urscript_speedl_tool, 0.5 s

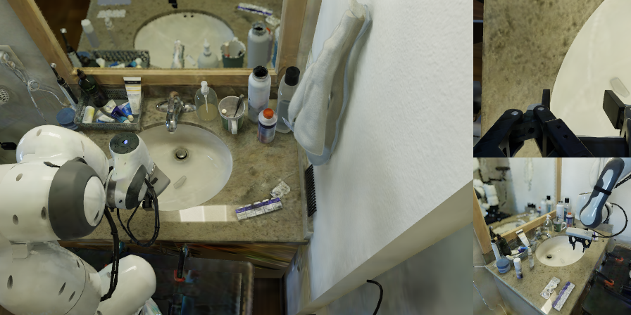R -270 1124 442, -1 100 -2, -12 2 99, 58. Camera 1186, 0 89 46, 100 1 0

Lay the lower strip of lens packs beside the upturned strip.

speedl(in_tool([-0.116, -0.022, -0.004, 0.00, 0.00, -0.05]), a=5)
rq_move(86)
